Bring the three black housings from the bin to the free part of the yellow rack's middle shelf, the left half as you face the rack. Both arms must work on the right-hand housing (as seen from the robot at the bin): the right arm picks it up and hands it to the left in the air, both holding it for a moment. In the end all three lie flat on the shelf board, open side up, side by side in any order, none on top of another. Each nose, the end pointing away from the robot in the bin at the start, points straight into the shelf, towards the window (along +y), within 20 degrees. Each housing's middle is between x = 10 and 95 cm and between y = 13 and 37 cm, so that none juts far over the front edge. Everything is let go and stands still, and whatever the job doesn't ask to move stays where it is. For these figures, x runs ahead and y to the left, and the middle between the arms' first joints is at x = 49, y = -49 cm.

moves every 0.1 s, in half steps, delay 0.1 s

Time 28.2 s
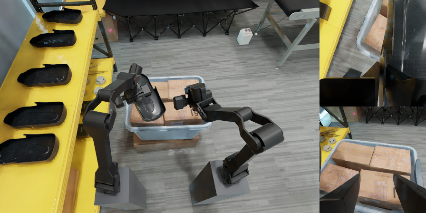C559 R532698379478559578597504524044 L457703376490597521589500546003

R510502498 L416404453500480497497
L400418444499478499497
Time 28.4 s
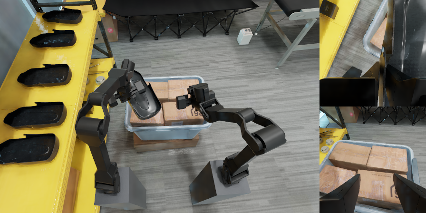C559 R533698380479558578597504523044 L449693372488597521585499553003

L392430438499476499497
L383454433499474499497
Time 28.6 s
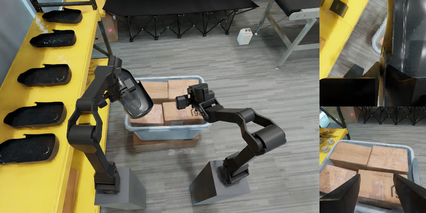C559 R533698379479558578597504523044 L438686366487597519580499560003

L380470433499474499497
L377488434500476497497
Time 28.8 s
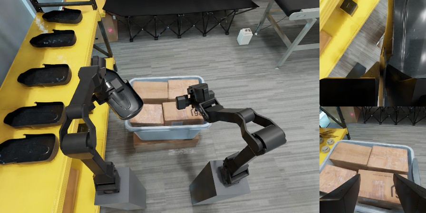C559 R533698379479558578597504523044 L426682359486597518574499567003

L376496432500476497497
L377500428498476496497
